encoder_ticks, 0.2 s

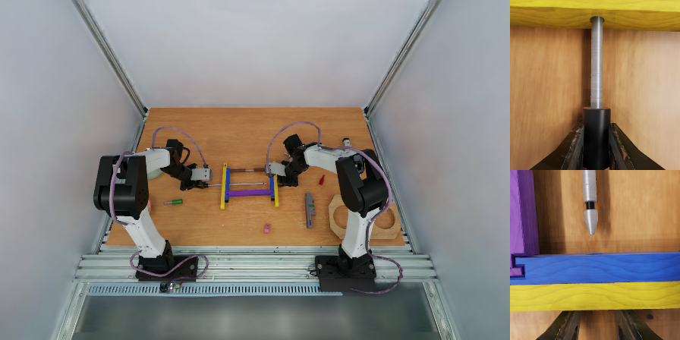R joints 24 113 70 -37 -20 -64, 328 -101 16, 0 37 -93, 100 -2 -1, 25. L joints 0 108 60 -40 29 87, 316 220 19, 2 -49 -87, -100 -3 0, 18. Camera -107 4 858, 51 0 -86, 0 -100 0
2318,3338,2845,1622,1825,1316,25,2045,3278,2730,1588,2380,3041,18

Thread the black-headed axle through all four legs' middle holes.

2318,3338,2845,1622,1825,1316,24,2026,3274,2725,1603,2374,3015,0
